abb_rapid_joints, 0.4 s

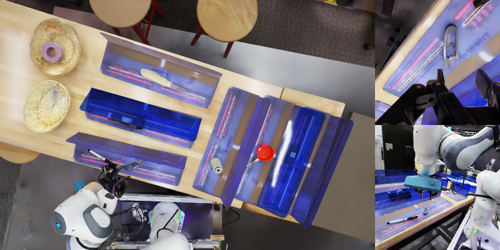R joints 28 -31 13 -159 -16 122 115, 289 152 103, 12 -35 -93, 93 38 -2, 47. Camera 650 -110 1101, -16 0 -99, 0 -100 0
MoveAbsJ [28.4,-30.8,12.6,-158.8,-16.2,121.8,115.1], vmax, fine, tool0;
g_MoveTo 46.5;

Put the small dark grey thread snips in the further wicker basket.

MoveAbsJ [27.0,-29.6,12.8,-162.5,-16.3,128.0,116.4], vmax, fine, tool0;
g_MoveTo 46.0;
